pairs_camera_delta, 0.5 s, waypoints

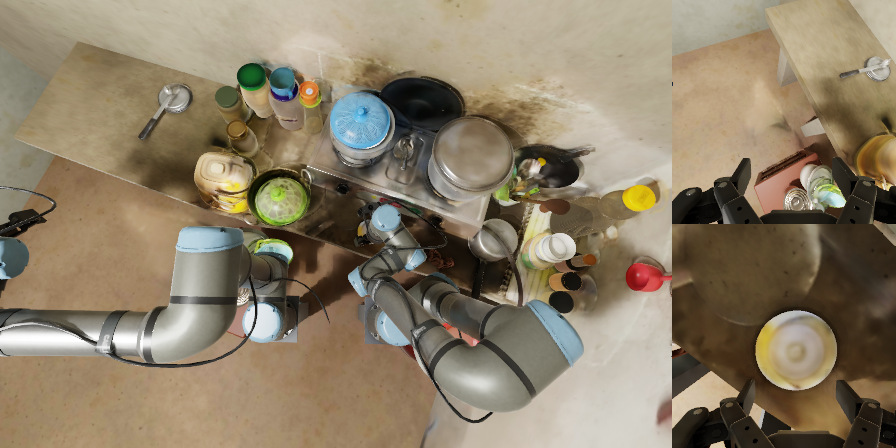R 138 57 1186, -1 23 97, 94 -32 8, 87. L -774 19 809, -18 -14 97, 71 -70 3, 88. Camera 1192, 0 -23 -97

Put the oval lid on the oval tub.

R: position x=+0 y=+1 z=+20 grip=+1 | L: position x=+0 y=+0 z=+0
